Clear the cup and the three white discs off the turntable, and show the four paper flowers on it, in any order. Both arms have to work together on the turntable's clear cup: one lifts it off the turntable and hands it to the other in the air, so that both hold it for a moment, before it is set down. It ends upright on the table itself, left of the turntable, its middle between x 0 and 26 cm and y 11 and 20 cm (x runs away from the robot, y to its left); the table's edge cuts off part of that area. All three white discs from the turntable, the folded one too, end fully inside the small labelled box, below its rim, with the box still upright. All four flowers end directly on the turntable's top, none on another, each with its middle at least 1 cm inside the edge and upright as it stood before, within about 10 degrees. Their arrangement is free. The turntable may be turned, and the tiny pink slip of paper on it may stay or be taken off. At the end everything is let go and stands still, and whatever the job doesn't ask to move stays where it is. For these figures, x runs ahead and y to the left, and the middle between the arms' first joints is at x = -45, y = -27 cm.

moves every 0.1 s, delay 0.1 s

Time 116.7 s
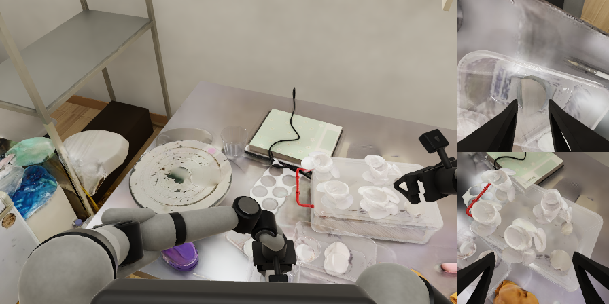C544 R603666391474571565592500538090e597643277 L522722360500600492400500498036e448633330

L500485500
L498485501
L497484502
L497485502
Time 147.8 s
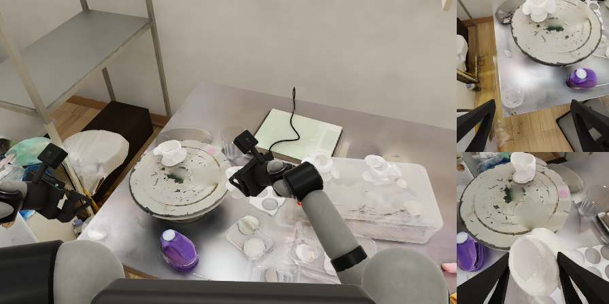C544 R497674405441561553568502574053e561659305 L408662380537571560585501447088e398577278

R466496504
R466495504
R466496503501500500500
R465497503
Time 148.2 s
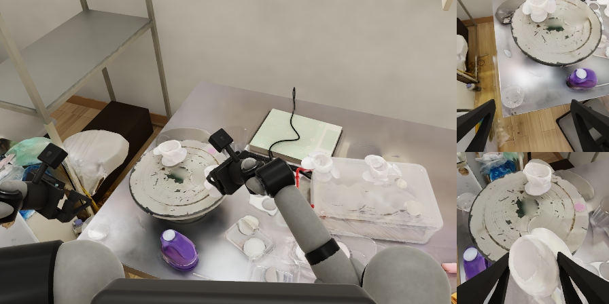C544 R482674405440562552567502575053e552658310 L408662380537571560585501447088e398577278

R466497504501500499500
R465496504
R465495504502499500500
R465496504
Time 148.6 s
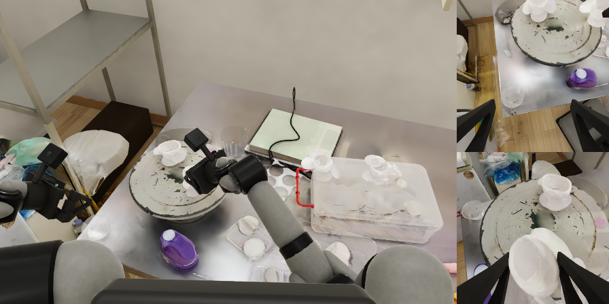C544 R468674406440562551566502575053e542656314 L408662380537571560585501447088e398577278

R465498504
R464498503
R463498503501499500500
R464499503
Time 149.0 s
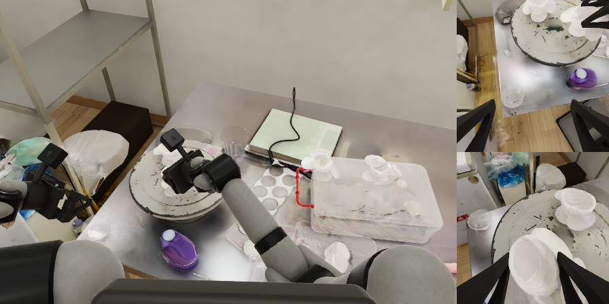C544 R454675407439562550565502576053e532653316 L408662380537571560585501447088e398577278

R465500504
R467506502
R470513502502499500500
R484517502
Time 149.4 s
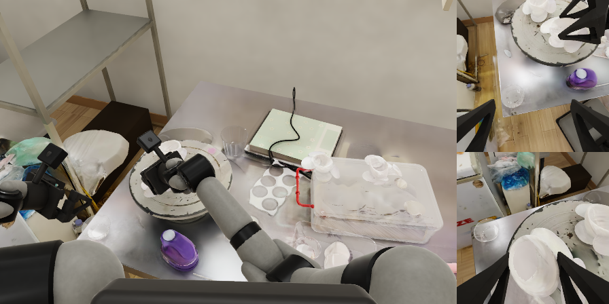C544 R441678409439561550564502577053e523650318 L408662380537571560585501447088e398577278

R496519501
R501515502
R503516501
R502509501
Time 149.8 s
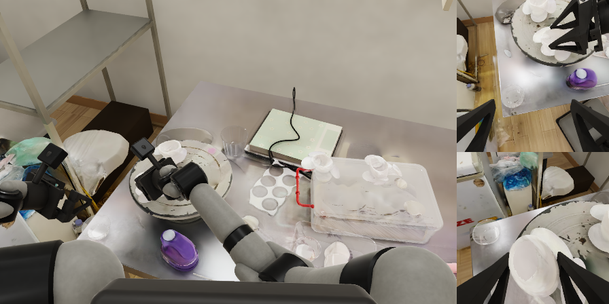C544 R438684408438561549563501578053e521649318 L408662380537571560585501447088e398577278

R502506502
R502505502
R503504502
R503503502500502499522
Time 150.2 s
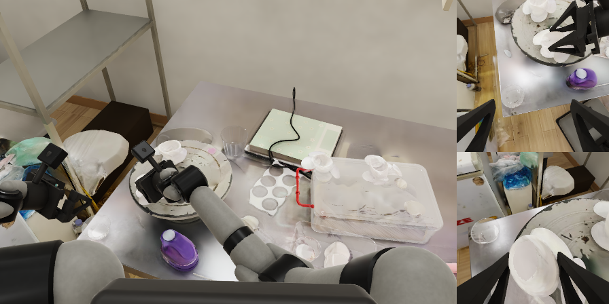C544 R438685409438561549563501578053e521649318 L408662380537571560585501447088e398577278

R503503502500502499522
R503503502500501499513
R503503502
R503502502
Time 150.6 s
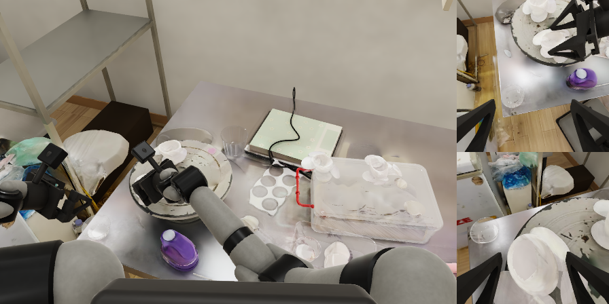C544 R439685409438561550563501578074e521649318 L408662380537571560585501447088e398577278

R503502502
R503502502
R503502502
R504490500
R506479499
R507463497501501500516
R508458493501500500516
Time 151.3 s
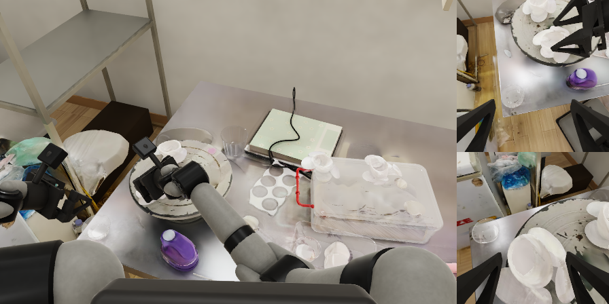C544 R441678408439562550564502577081e522650318 L408662380537571560585501447088e398577278

R506472497502500500509
R502492500
R501503499
R501503499
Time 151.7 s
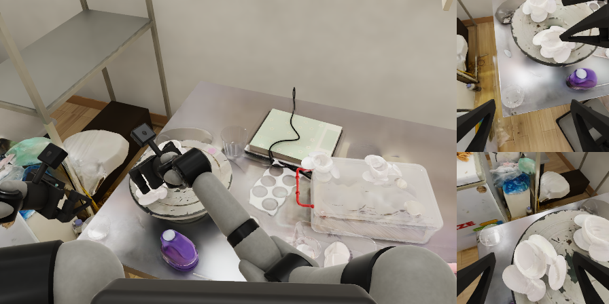C544 R442670407439560551564500577090e523649319 L408662380537571560585501447088e398577278

R500502499
R500502499
R500502499
R500502499
R500502499
R500502499
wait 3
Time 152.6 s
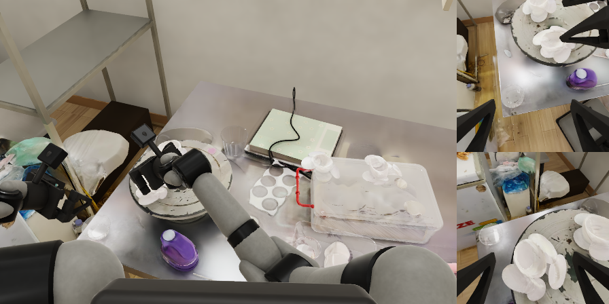C544 R442670407439561551564500577090e524650319 L408662380537571560585501447088e398577278

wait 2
R503500503e501500501
R512501513500501502500e503500501
R524501525500502504500e507501502
R540502538500504505500e510501503
R552503544501504505500e513501504
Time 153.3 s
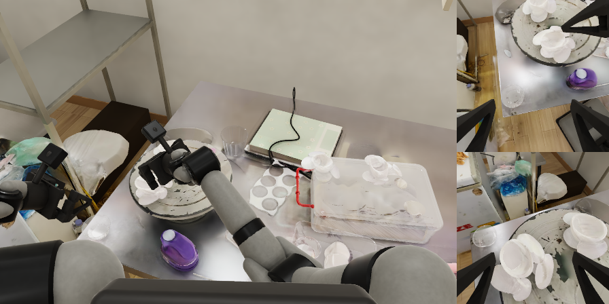C544 R451671415438558553567503575090e526650319 L408662380537571560585501447088e398577278

R564502547502504505500e515502504
R577503546502504503500e518502504
R587503543503503502500e520501504
R595503537503503500500e521501503
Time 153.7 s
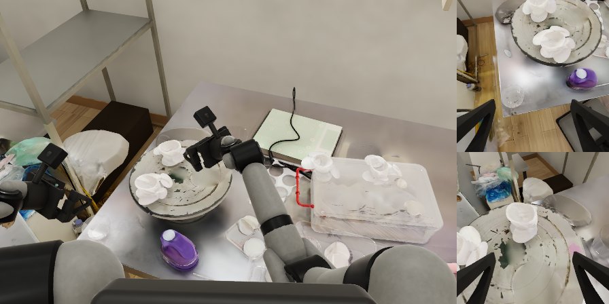C544 R483673433438552559571505570090e533652319 L408662380537571560585501447088e398577278

R601506527502502498500e521501502
R601506516501501497500e521501501
R600507506500500496500e521500500
R594507497499500495500e520500499
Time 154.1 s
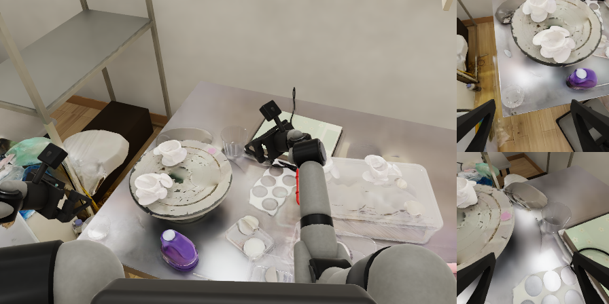C544 R525677439442554561573502568090e541652319 L408662380537571560585501447088e398577278

R586507489498500495500e518500499
R573505485497499496500e516499498
R559503484497499496500e513499499
R543500487497499497500e509498500
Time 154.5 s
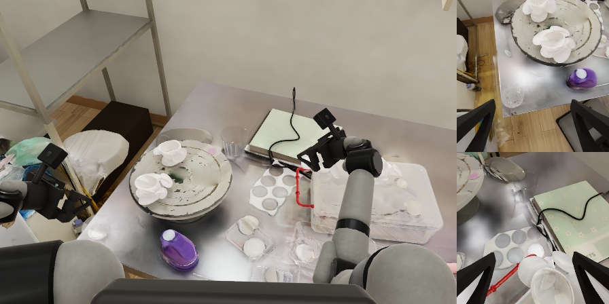C544 R557682432446560559574500567090e548653318 L408662380537571560585501447088e398577278

R524498491e505499500
R508496497e502499500
R500496500
R499497500
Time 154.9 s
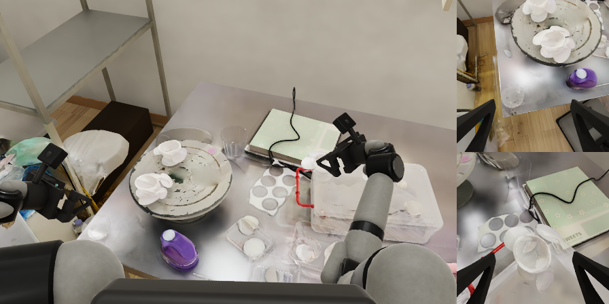C544 R564682429447562558574500567090e550652318 L408662380537571560585501447088e398577278

R499496500
R499496500
R499496500
R499497500
R499497500
R500497501
R500496501
R500496501
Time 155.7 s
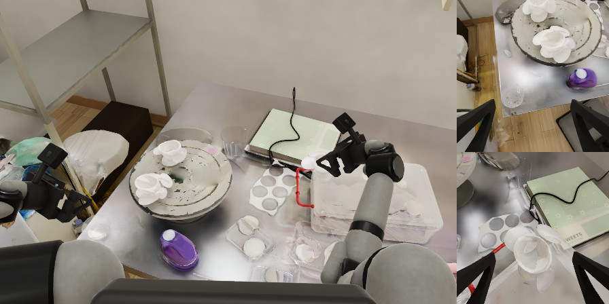C544 R564682429447562558574500567090e550652318 L408662380537571560585501447088e398577278

R500497500
R499498500
R499498500
R500498500
R500498500
R494510504500500500495
R490523508500500500495
R492518507
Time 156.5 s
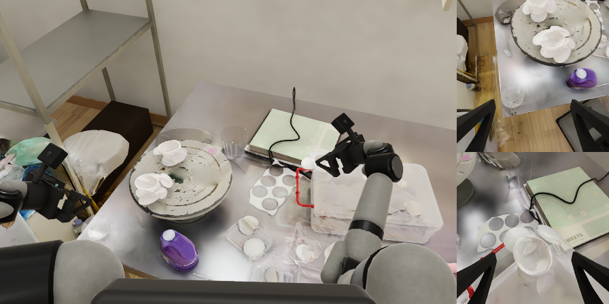C544 R563687431447562558574500568084e550652319 L408662380537571560585501447088e398577278

R495510505
R498505507
R498506504
R500504502
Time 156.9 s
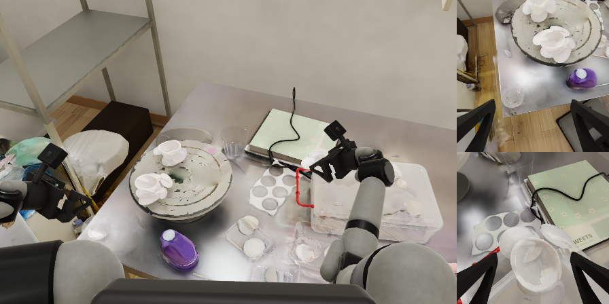C544 R560692432446562557573501568084e550650320 L408662380537571560585501447088e398577278

R501500502
R501499502
R502497502501500500495
R502498502501500500495
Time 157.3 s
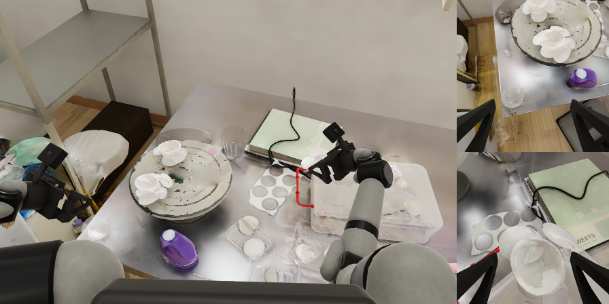C544 R560693432446562557573501568082e550650320 L408662380537571560585501447088e398577278

R501497502501501500492
R502497502501501500492
R503497502501501500492
R503497502501501500492
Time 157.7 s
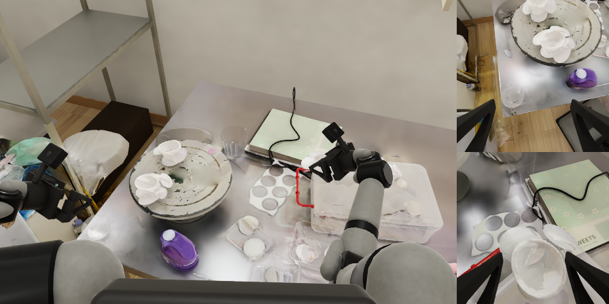C544 R559692432446562557573501569070e550650320 L408662380537571560585501447088e398577278

R502498501501501500492
R502498501501501500492
R502497502501501500492
R503496502501501500492
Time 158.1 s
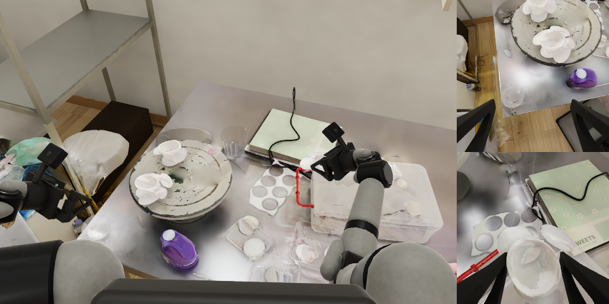C544 R559692432446562557573501568057e550650320 L408662380537571560585501447088e398577278

R503497502501501500492
R502497502501501500495
R502497502501501500495
R503492502501501500506
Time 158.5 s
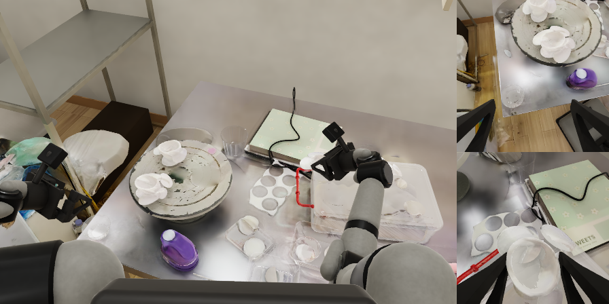C544 R559692432446562557573501568057e550650320 L408662380537571560585501447088e398577278

R503487502
R502475501
R500467500
R499477500
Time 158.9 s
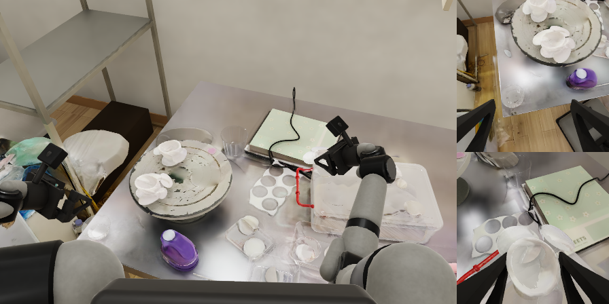C544 R562684433448561559574499567057e549650320 L408662380537571560585501447088e398577278

R497492500
R498500499
R498501499
R498501499
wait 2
R485497499499499500500
R471494499
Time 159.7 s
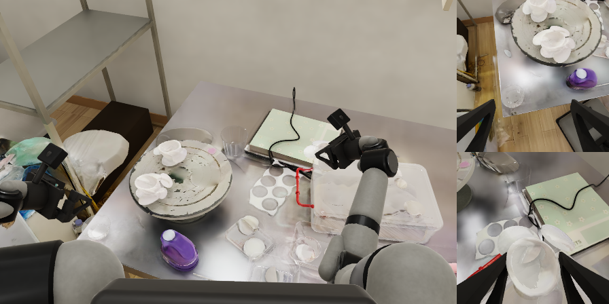C544 R560682432448562558574500567057e548651320 L408662380537571560585501447088e398577278

R462490500501497500500
R464491500
R467493499500499501500
R467494499500499501500
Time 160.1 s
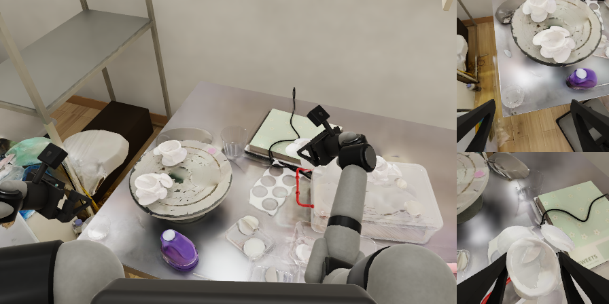C544 R544678433445562557572500570057e542653319 L408662380537571560585501447088e398577278

R467492500500498500500
R467492500
R467492500
R468493501501500500500
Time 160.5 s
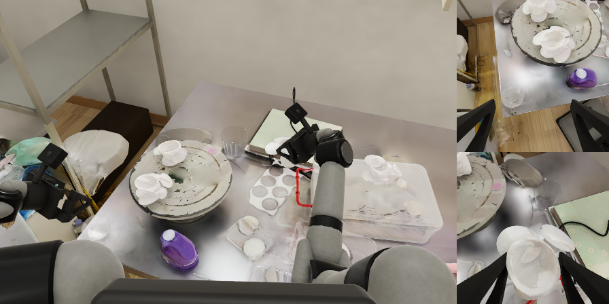C544 R530676433443562554569501572057e536653319 L408662380537571560585501447088e398577278

R469494501501499500500
R469494501
R467494501501500500500
R467494501501499500500
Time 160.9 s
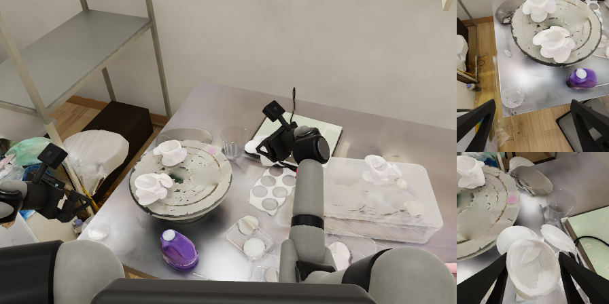C544 R515674433442562553568501574057e531653319 L408662380537571560585501447088e398577278

R468495501
R467498500501499500500
R466501500
R467502500500500500500
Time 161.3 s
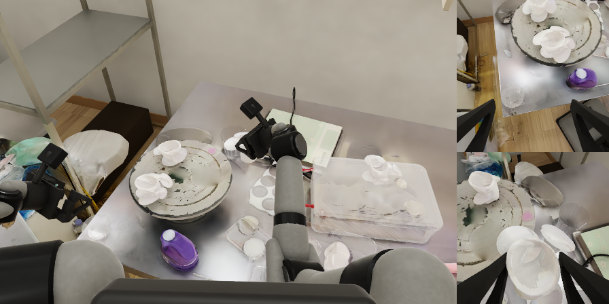C544 R502672433440561552566500575057e525652319 L408662380537571560585501447088e398577278

R467504500500499500500
R466505501e495493504
R472513501500499499500e498495503
R476518501
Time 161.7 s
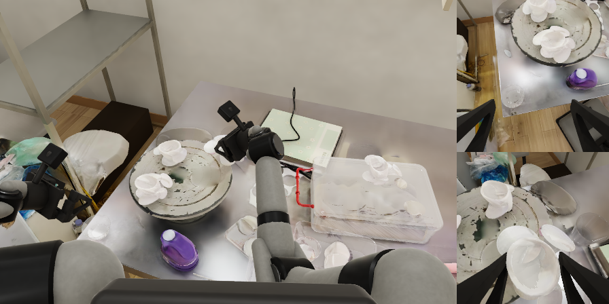C544 R486676433439561550564501577057e522650320 L408662380537571560585501447088e398577278

R490519503
R498520502
R503514503
R503513501e508501502
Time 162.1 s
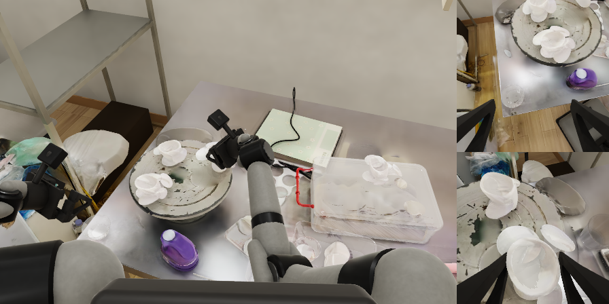C544 R484683434440562550564500577057e521649320 L408662380537571560585501447088e398577278

R502508502e509501502
R505507502
R504501503
R503500503
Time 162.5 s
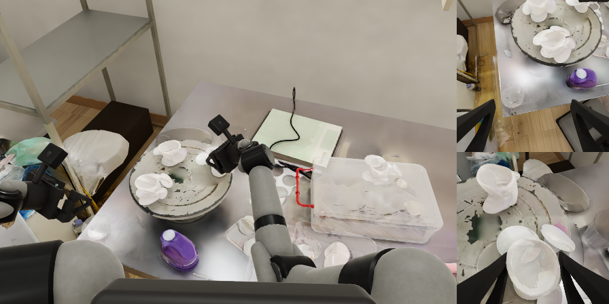C544 R484686433439562550564501577057e523650320 L408662380537571560585501447088e398577278

R503500503501500500522
R503500502501500500522
R502500502501501500513
R502499502
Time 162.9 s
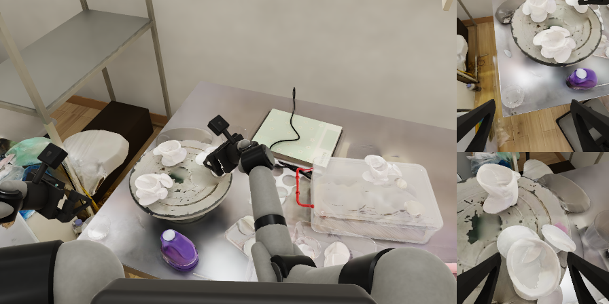C544 R483686433439561550563501577078e523650320 L408662380537571560585501447088e398577278

R502498503
R503498503
R503498503
R502499503
R504487501
R507477499
R506468498501500500513
R506469498501500499513
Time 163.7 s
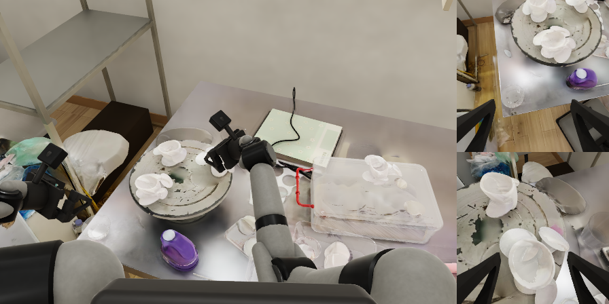C544 R485678433439561550564501577083e524650320 L408662380537571560585501447088e398577278

R508469498500500499507
R508467498
R505478501
R502491502
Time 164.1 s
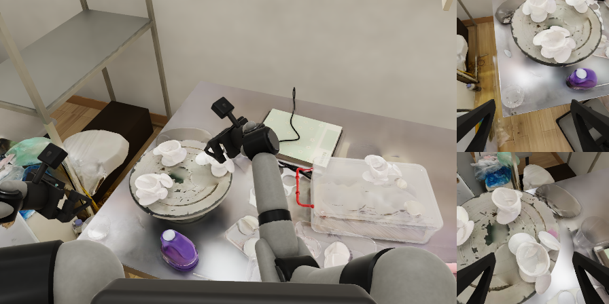C544 R487667432439561550564501577090e525650320 L408662380537571560585501447088e398577278

R502499501
R502500500
hold
R509503502500501499500e503501500
R530511508499504498500e508500502
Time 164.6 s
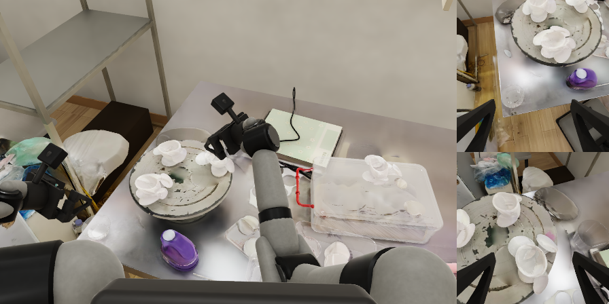C544 R487667432439561551564500577090e526650321 L408662380537571560585501447088e398577278

R559519515497507496500e516500504
R591527519495511494500e524498507
R609525517495513493500e530496508
R623518512496515493500e534494508
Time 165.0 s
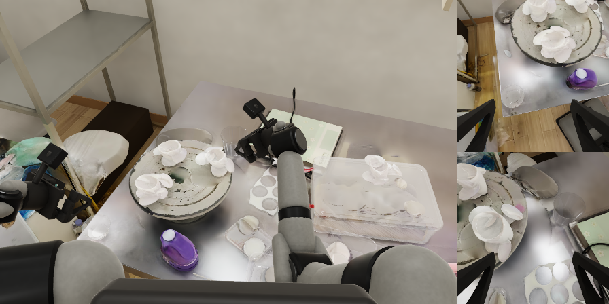C544 R520678436450568554575502567090e534649322 L408662380537571560585501447088e398577278

R632511505496516494500e536491507
R634504496497516495500e536489507
R626495489498515496500e534487505
R611488484499514497500e531486504
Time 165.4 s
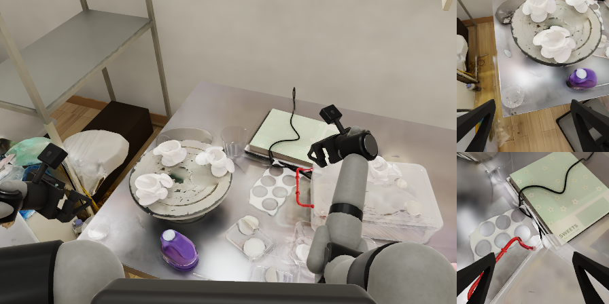C544 R573683432468574559588501547090e547646323 L408662380537571560585501447088e398577278

R591485482500512498500e527487503
R568485484501509499500e520490501
R540490489501505500500e512493501
R514495497e505496501
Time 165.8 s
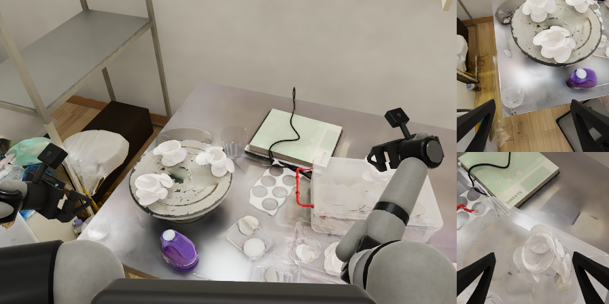C544 R604678424478575563594500533090e555643323 L408662380537571560585501447088e398577278

R501497501
R499497502
R500497502
R500497502
R500497502
R500496502
R500496502
R500497501
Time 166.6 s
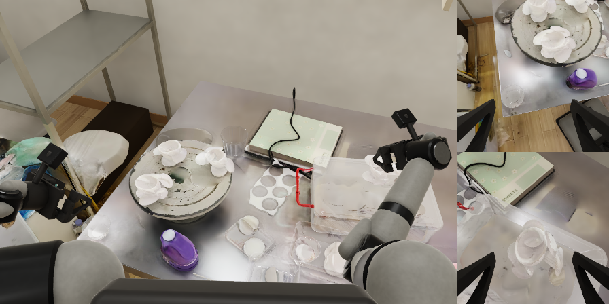C544 R604678424478575563594500533090e556642324 L408662380537571560585501447088e398577278

hold
hold
R497509505500499500495
R495519508500499500495
R495525510500501499492
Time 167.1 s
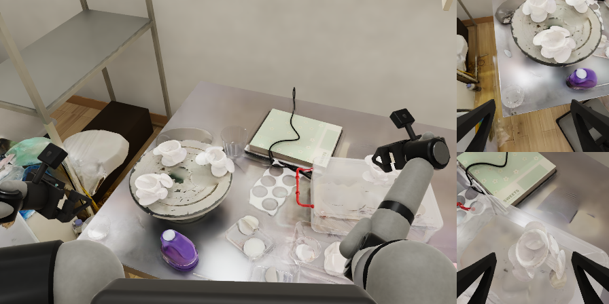C544 R602682425476575562594501535084e557641324 L408662380537571560585501447088e398577278

R495524510501501499495
R497516510
R501511507
R504504505
